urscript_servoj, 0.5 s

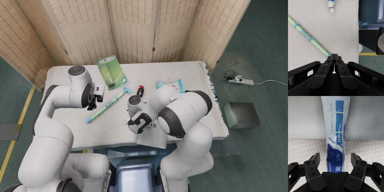R joints 10 14 22 -151 -18 163 105, 342 3 44, 1 1 -100, -98 17 -1, 64. L joints -1 -40 -1 -153 0 113 45, 331 240 315, -1 1 -100, -100 2 1, 1. Camera -115 -22 1198, 50 -3 -86, -2 -100 2
servoj([0.1832, 0.2373, 0.3902, -2.6356, -0.3184, 2.8501, 1.8286]) # right
rq_move(63) # right
servoj([-0.0124, -0.6983, -0.0180, -2.6744, -0.0028, 1.9662, 0.7782]) # left
rq_move(252) # left

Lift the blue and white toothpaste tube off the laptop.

servoj([0.2155, 0.2597, 0.3599, -2.6237, -0.3265, 2.8591, 1.8393]) # right
rq_move(255) # left
